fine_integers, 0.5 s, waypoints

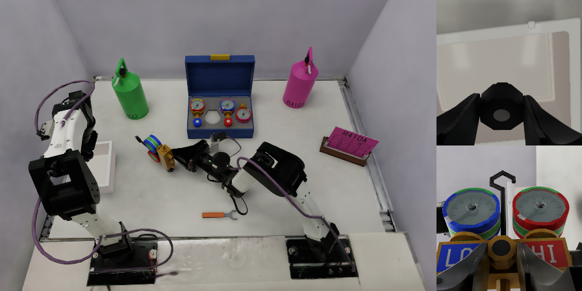R 322 156 86, 62 78 0, 1 0 -100, 22. L 305 453 120, 0 52 -86, 100 -1 -1, 32. Camera -173 20 939, 52 -1 -85, -2 -100 0
32187,15551,8624,-15072,5178,-5314,2189,30502,45290,12038,-19235,-19032,-5234,3185

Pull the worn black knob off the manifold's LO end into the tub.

32268,15500,8415,-15138,5208,-5325,0,29830,46908,3862,-17624,-19599,-5522,0
